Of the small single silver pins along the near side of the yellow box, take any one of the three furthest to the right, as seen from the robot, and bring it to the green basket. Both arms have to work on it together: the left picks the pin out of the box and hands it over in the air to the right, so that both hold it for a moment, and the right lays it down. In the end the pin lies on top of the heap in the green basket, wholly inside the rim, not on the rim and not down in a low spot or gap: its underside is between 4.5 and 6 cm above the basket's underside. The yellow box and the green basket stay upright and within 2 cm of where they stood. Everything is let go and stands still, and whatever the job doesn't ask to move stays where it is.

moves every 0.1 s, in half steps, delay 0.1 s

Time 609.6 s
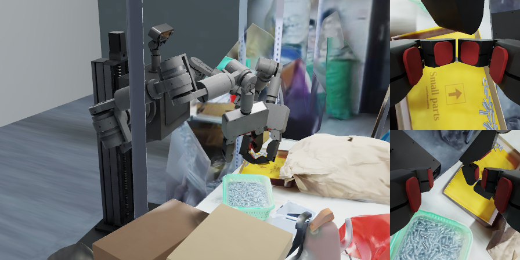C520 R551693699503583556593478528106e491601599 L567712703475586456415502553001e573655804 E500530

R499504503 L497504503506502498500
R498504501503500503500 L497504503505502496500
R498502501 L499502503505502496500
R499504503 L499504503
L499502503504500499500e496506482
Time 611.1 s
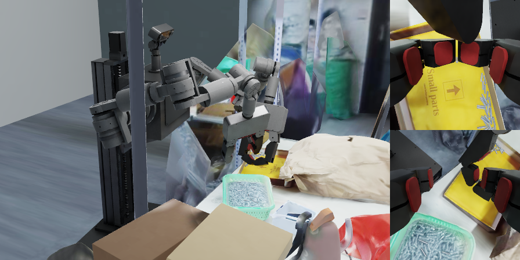C520 R550694700500581559594479528106e492604598 L566714705478591464417502555001e572654796 E500530

hold
R503506507
R504512516
R503512518
R504512516
R503508507
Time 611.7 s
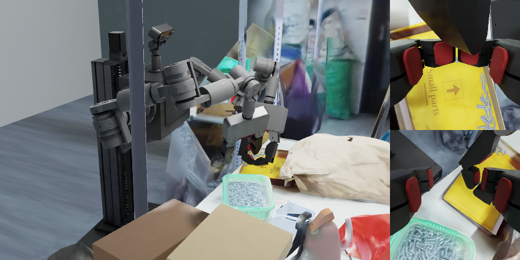C520 R550696703499581559593479529106e493605600 L566714705478591464417501555001e572654796 E500530

R500508506
R501508508
R502510510
R502510510
R503508507
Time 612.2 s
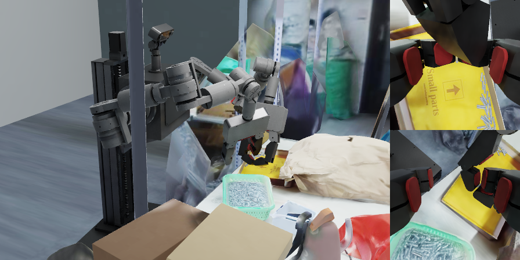C520 R551699705499581559593479529106e494606601 L566714705478591464417501555001e572654796 E500530

R502508506
R501504504
R500504504
R500506504
R501506504
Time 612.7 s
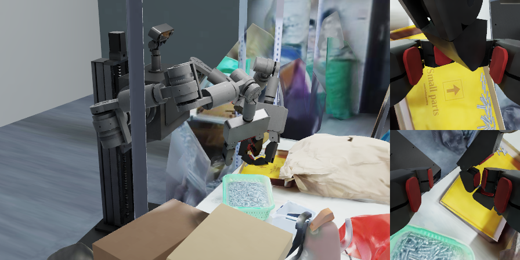C520 R551700706500580559593479529106e495607602 L566714705478591464417501555001e572654796 E500530

R501506504
R501506504
R501504502
R499504503
R500504504
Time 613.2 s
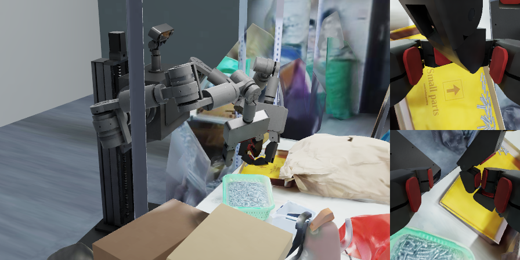C520 R551701707500580559593479529106e495608603 L566714705478591464417501555001e572654796 E500530

R501504504
R501504502
R501504502
R501504502
R501504502
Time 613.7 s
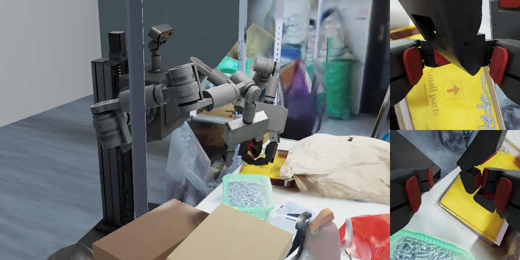C520 R551702708499580559593479529106e496609603 L566714705478591464417501555001e572654796 E500530

R501504502
R501506502
R501504502
hold
hold
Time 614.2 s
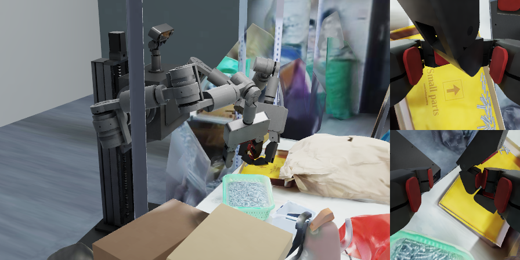C520 R552704708499581559593479529106e496609604 L566714705478591464417501555001e572654796 E500530

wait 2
R500502500
R501504502
R503504501
hold
R503502501
R501504502
R501504502
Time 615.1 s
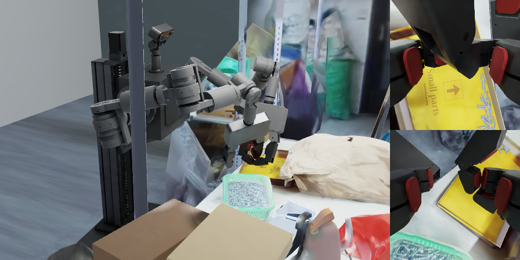C520 R552704709500580559594479529106e496610604 L566714705478591464417501555001e572654796 E500530

R503504501
R503504501
hold
hold
hold
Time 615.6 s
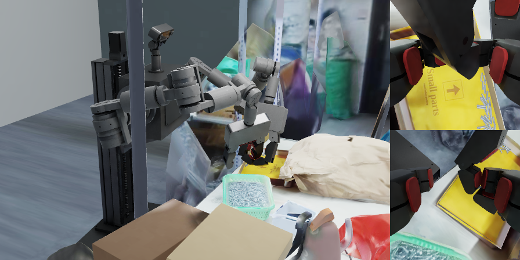C520 R552705709499580559594479529106e497610605 L566714705478591464417501555001e572654796 E500530

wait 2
R502502499
R503504501
hold
R501504502
R500504500
R500504500
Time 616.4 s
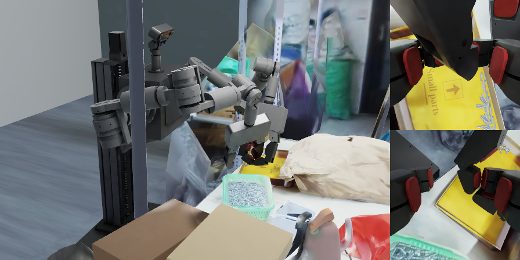C520 R553705709500580560593479529106e497611605 L566714705478591465417501555001e572654796 E500530

hold
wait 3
R501502502
R501502504
hold
R501502502
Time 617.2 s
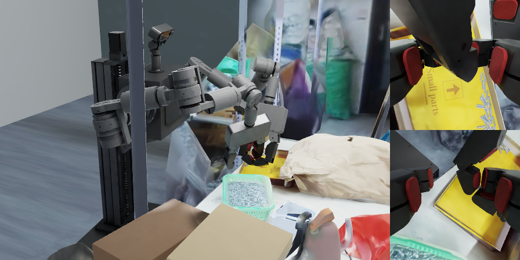C520 R553706710500580560593479529106e497611605 L567714705478591465417501555001e572654796 E500530

R501502504
hold
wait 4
R499496496
R495492493
R493494492
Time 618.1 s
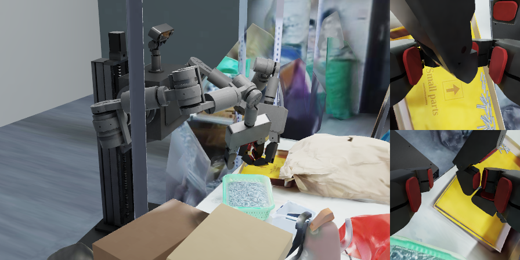C520 R553706710500580560593479529106e497611606 L566714705478591464417501555001e572655796 E500530

R495494491
R498498494
R499502496
R499504496
hold
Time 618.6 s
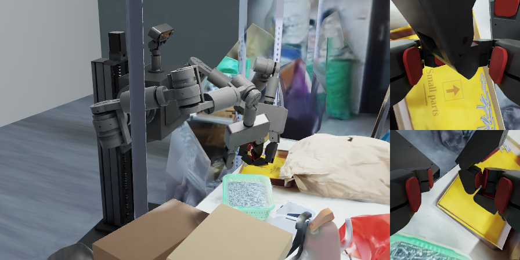C520 R552706709500580560593479529106e497611604 L566714705478591464417501555001e572655796 E500530

hold
R500502500
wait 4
R501502502
R503502503
hold
R501502502
R501504504
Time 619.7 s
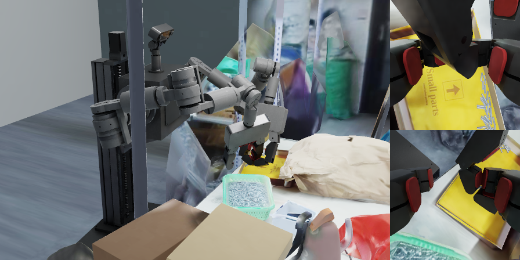C520 R553706709500580560593479529106e497611604 L566714705478591464417501555001e572655796 E500530

R501502504
R501502502
R501502502
R501502502
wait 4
R501502502
R501502504
R501502504
R501502504
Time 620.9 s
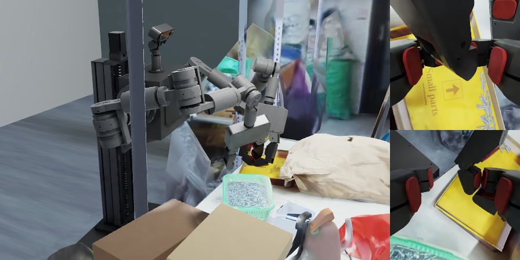C520 R553707710500580560593479529106e497611605 L566715705478591465417501555001e572655796 E500530

R501504502
R501504502
hold
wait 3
R500492500
R500486500
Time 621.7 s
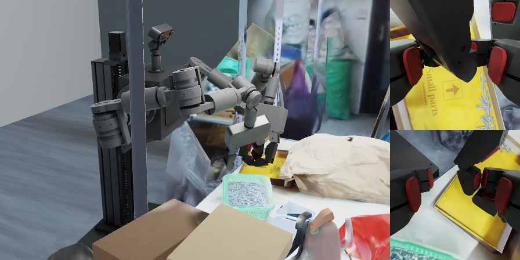C520 R553707710500580560593479529106e497611605 L566714705478591465417501555001e572655796 E500530

R498480494
R496476491
R499482492
R498482490
R497480486
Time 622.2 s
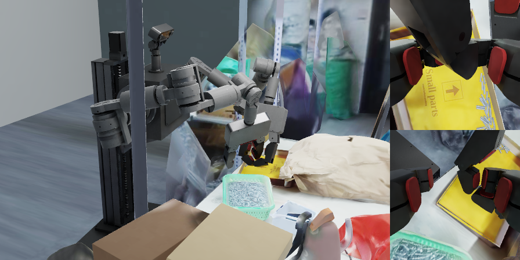C520 R552703708499581559594480529106e496609604 L566714705477591464417501555001e572655796 E500530

R496476484
R497480486
R496482482
R495482481
R494480479
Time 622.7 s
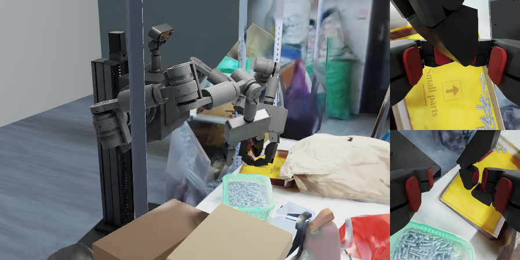C520 R552699704500581559594480529106e495607601 L566714705477591464417501555001e572655796 E500530

R492482479
R494484483
R495490487
R495494487
R495494487
